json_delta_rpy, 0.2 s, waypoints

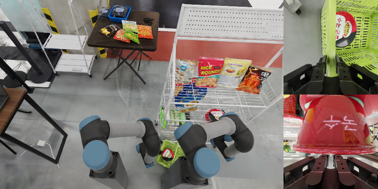R 586 -646 524, 96 6 -26, -6 100 0, 9. L 256 -135 188, -15 -35 -93, -36 -85 38, 17. Camera -165 48 1849, 56 2 -83, 6 -100 2

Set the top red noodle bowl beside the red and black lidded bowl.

{"right": {"position": {"x": 3.7, "y": -0.2, "z": 0.8}, "rotation": {"roll": -0.1, "pitch": 0.0, "yaw": 0.0}}, "left": {"position": {"x": -0.1, "y": -0.3, "z": 0.1}, "grip": 0.00}}
